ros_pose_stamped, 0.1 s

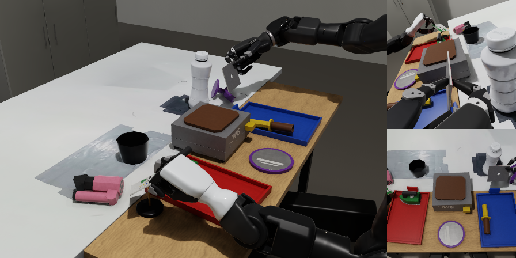R 567 -183 151, -4 96 -29, 96 -5 -29, 1, tips 20 79 202, 16 106 199, 3 68 134, -20 76 137, -43 84 138. L 477 347 85, 91 -5 -41, 42 2 91, 2, tips 7 98 181, 9 124 177, 20 97 133, 42 104 129, 65 111 125. Camera 57 906 578, 45 -76 -48, -86 -51 1
right_pose: {position: {x: 0.5673, y: -0.1830, z: 0.1510}, orientation: {x: -0.637, y: -0.487, z: -0.344, w: 0.488}}
right_gripper: {position: 0.0008}
right_thumb: {thumb_x: 0.0204, thumb_y: 0.0794, thumb_z: 0.2024}
right_index: {index_x: 0.0162, index_y: 0.1057, index_z: 0.1989}
right_middle: {middle_x: 0.0034, middle_y: 0.0684, middle_z: 0.1344}
right_ring: {ring_x: -0.0202, ring_y: 0.0762, ring_z: 0.1367}
right_little: {little_x: -0.0430, little_y: 0.0845, little_z: 0.1380}
left_pose: {position: {x: 0.4775, y: 0.3468, z: 0.0850}, orientation: {x: 0.598, y: 0.591, z: 0.362, w: 0.402}}
left_gripper: {position: 0.0015}
left_thumb: {thumb_x: 0.0073, thumb_y: 0.0980, thumb_z: 0.1814}
left_index: {index_x: 0.0089, index_y: 0.1242, index_z: 0.1769}
left_middle: {middle_x: 0.0196, middle_y: 0.0967, middle_z: 0.1326}
left_ring: {ring_x: 0.0418, ring_y: 0.1036, ring_z: 0.1288}
left_little: {little_x: 0.0646, little_y: 0.1109, little_z: 0.1254}

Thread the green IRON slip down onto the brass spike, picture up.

right_pose: {position: {x: 0.5671, y: -0.1829, z: 0.1511}, orientation: {x: -0.638, y: -0.487, z: -0.344, w: 0.488}}
right_gripper: {position: 0.0000}
right_thumb: {thumb_x: 0.0204, thumb_y: 0.0789, thumb_z: 0.2025}
right_index: {index_x: 0.0162, index_y: 0.1062, index_z: 0.1991}
left_pose: {position: {x: 0.4771, y: 0.3453, z: 0.0729}, orientation: {x: 0.601, y: 0.595, z: 0.357, w: 0.396}}
left_gripper: {position: 0.0000}
left_thumb: {thumb_x: 0.0072, thumb_y: 0.0974, thumb_z: 0.1816}
left_index: {index_x: 0.0090, index_y: 0.1249, index_z: 0.1772}
